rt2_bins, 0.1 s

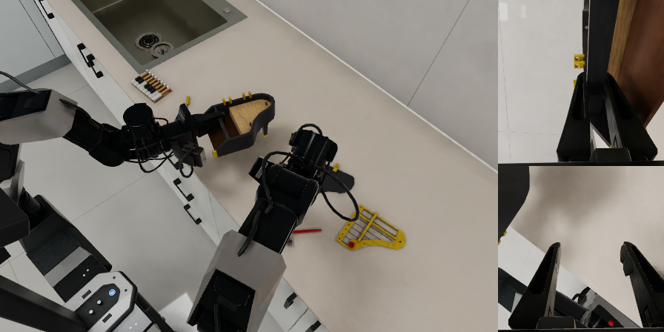R 404 -184 113, 37 53 -76, 27 -85 -46, 51. L 441 -8 132, 91 -42 -2, -9 -15 -98, 14. Camera 96 -385 750, 40 33 -85, 63 -77 -1

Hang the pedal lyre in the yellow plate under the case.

0 126 124 125 116 126 134 134 128 128 128 128 128 128 255
